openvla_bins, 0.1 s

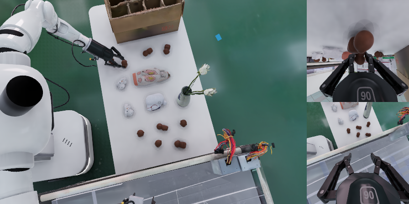R -38 383 928, 19 -26 95, 98 13 -16, 74. L -179 -231 1402, 76 38 54, 30 -93 23, 37. Camera 1333, 0 -24 -97

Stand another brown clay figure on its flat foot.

128 128 128 128 128 128 192 128 128 130 128 128 128 0
